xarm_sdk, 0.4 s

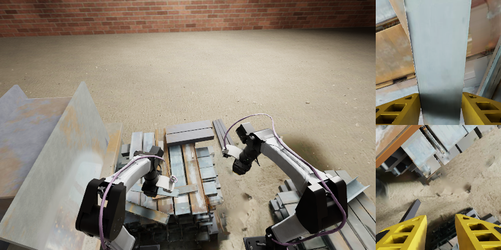R 282 -185 164, 10 18 -98, 85 -53 -1, 29. L 252 201 68, -3 1 -100, -98 21 3, 39. Camera -110 63 858, 70 -4 -71, -7 -100 -1
right.set_servo_cartesian([282.3, -185.3, 163.9, -179.5, -11.8, 57.6])
right.set_gripper_position(257)
left.set_servo_cartesian([251.9, 200.7, 67.8, 178.3, 0.0, -102.1])
left.set_gripper_position(350)

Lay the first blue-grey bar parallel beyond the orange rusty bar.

right.set_servo_cartesian([282.3, -185.1, 163.9, -179.5, -11.8, 57.6])
right.set_gripper_position(253)
left.set_servo_cartesian([305.7, 168.8, 75.3, 179.9, -0.1, -93.8])
left.set_gripper_position(0)
